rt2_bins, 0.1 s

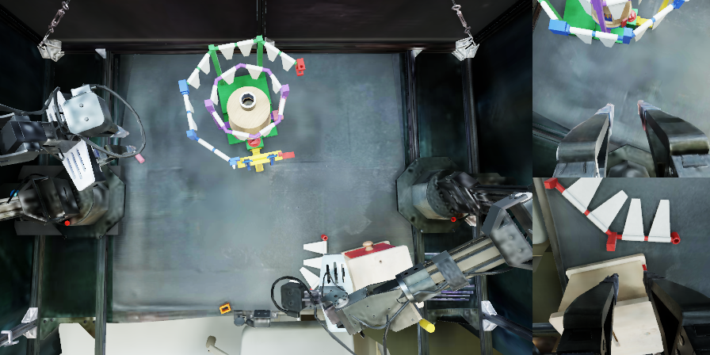R -195 -161 125, 3 -8 -100, 100 4 2, 24. L 99 250 298, 19 -49 -85, -92 -38 2, 23. Camera -20 6 857, 9 -2 -100, -1 -100 2

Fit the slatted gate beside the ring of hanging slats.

0 127 128 124 126 127 128 155 128 128 128 128 128 128 156
